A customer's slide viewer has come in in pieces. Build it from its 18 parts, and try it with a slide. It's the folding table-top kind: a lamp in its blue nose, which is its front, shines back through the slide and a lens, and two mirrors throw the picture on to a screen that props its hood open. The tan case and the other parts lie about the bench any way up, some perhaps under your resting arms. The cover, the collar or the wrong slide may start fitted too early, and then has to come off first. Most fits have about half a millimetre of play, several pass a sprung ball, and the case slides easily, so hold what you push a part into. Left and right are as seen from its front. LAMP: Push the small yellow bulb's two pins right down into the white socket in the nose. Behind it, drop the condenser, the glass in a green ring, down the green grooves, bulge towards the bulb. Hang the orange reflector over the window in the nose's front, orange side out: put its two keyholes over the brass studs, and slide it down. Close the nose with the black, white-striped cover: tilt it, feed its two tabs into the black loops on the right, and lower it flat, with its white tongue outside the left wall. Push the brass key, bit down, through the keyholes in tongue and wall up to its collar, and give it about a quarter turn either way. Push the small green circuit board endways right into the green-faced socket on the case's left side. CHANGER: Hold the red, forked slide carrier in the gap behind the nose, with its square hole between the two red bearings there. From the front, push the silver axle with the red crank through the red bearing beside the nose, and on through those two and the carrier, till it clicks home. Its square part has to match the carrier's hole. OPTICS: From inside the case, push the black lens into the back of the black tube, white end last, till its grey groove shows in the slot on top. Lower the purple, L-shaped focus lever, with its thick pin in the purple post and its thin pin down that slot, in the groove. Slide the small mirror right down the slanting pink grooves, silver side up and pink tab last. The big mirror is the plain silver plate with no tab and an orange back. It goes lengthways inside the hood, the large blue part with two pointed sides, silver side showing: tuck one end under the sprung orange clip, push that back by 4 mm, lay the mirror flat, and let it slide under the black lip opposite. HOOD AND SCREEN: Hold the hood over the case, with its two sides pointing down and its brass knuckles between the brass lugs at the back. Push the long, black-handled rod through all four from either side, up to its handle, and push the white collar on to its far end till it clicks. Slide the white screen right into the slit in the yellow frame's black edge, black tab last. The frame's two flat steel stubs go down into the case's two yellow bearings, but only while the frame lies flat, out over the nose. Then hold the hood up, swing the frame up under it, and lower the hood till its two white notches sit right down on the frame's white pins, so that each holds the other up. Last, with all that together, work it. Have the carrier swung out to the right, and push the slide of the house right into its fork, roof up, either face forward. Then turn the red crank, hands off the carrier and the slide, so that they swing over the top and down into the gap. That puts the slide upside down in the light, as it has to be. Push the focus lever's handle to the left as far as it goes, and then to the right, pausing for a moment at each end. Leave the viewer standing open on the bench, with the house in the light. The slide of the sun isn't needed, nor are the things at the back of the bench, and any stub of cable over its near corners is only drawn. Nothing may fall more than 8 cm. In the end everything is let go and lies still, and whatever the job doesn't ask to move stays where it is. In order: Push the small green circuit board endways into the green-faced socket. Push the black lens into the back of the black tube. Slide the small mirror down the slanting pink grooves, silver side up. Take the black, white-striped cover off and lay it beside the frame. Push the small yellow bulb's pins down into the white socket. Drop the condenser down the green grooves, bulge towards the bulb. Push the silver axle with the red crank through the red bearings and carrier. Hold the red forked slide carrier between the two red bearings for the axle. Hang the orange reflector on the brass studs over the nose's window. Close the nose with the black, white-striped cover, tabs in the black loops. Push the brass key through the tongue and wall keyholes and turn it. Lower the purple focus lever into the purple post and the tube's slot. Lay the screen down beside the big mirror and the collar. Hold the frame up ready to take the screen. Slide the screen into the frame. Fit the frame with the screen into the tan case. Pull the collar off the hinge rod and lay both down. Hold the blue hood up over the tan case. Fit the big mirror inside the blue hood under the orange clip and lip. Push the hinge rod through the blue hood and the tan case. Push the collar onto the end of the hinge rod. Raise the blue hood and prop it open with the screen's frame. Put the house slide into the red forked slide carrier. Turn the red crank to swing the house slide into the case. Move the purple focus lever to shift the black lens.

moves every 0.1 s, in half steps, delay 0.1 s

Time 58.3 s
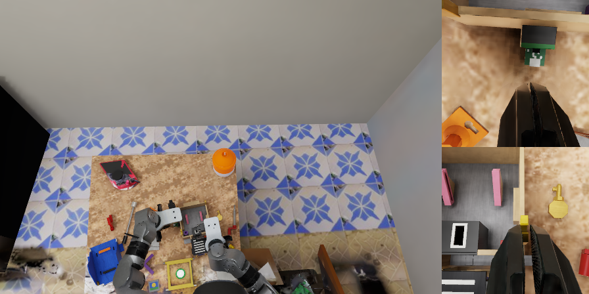C564 R496772307484570570598501522005e539744250 L459783308529595507529498404000e442726260

L492512485493494503500
L489514480491492505500
L487516480491492505500
L485516480491494505500
L485516480492496503500
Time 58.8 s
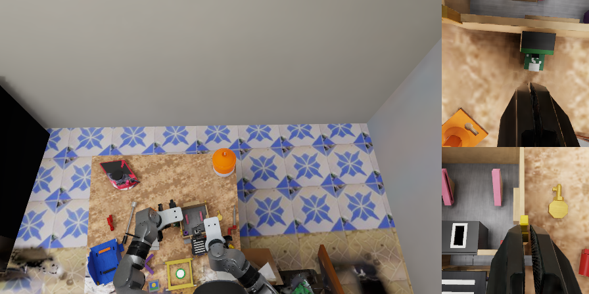C564 R496772307484570570598501522005e539744250 L459782308529595507530498405000e442726260

L485518480492496503500
L485516482492496503500
L483518481491494505500
L483518481491494505500
L485516482491494505500
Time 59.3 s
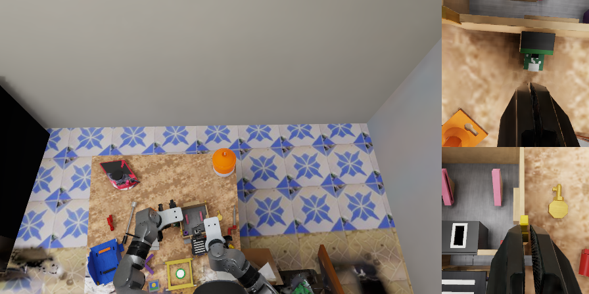C564 R496772307484570570598501522005e539744250 L459782308529595507530498405000e442726260

L485516482492496503500
L484516484493496503500
L486516484493496503500
L484516484493494503500
L485516482492494503500
